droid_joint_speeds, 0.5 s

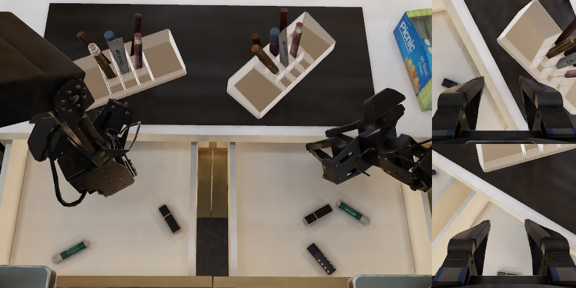R joints -6 43 52 -49 -53 7, 324 -203 41, 52 54 -66, 60 -78 -16, 45. L joints -40 41 45 -71 -49 -38, 334 194 46, 65 36 -67, 75 -44 49, 44. Camera -13 -8 810, 39 -1 -92, 1 -100 2

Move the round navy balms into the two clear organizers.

[0.14, -0.05, 0.16, 0.20, 0.41, 0.01, 0.31, 0.15, 0.04, 0.19, 0.49, 0.19, -1.06, 0.31]
